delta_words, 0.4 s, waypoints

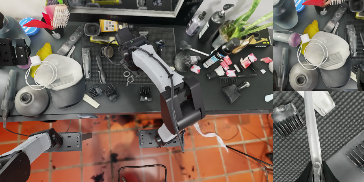R 73 740 267, 11 99 7, 76 -4 -65, 11. L -313 493 223, -4 87 49, 100 2 5, 98. Camera 814, 11 97 22, 99 -11 0

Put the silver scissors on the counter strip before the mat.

R right 138 up 3 near 93 tipaway 2 cw 17 tipleft 1 close 11 L right 0 tipaway 0
